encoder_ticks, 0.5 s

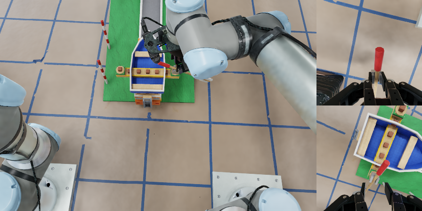R joints 111 -93 107 -112 -95 -91, 422 -90 250, 14 -2 -99, 92 37 12, 43. L joints -18 -76 -136 -58 90 148, 228 645 115, 0 0 -100, -97 -23 0, 23. Camera -4 -44 900, 39 1 -92, 5 -100 1
3315,995,3264,779,966,1014,43,1844,1184,505,1389,3073,3734,23

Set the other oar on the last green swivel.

3322,999,3255,786,957,927,34,1830,1227,552,1298,3073,3719,0
